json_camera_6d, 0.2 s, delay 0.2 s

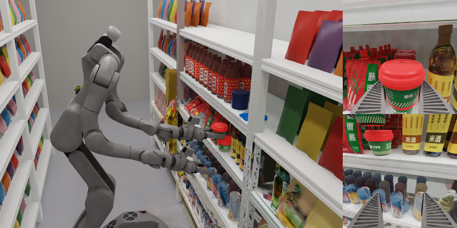R 199 308 1826, 81 25 53, 46 30 -84, 95. L 274 107 1886, 92 3 39, 36 33 -87, 82. Base. Camera 864, 0 -94 -34
{"right": {"position": [0.199, 0.308, 1.826], "rotation": [0.372, -0.919, -0.128, 0.456, 0.301, -0.837], "gripper": 0.095}, "left": {"position": [0.274, 0.107, 1.886], "rotation": [0.157, -0.944, -0.291, 0.358, 0.329, -0.874], "gripper": 0.082}, "base": [0.000, 0.000, 0.000]}

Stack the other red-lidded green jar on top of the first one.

{"right": {"position": [0.205, 0.291, 1.839], "rotation": [0.311, -0.939, -0.150, 0.492, 0.294, -0.820], "gripper": 0.096}, "left": {"position": [0.251, 0.107, 1.887], "rotation": [0.158, -0.943, -0.293, 0.349, 0.331, -0.877], "gripper": 0.060}, "base": [0.000, 0.000, 0.000]}
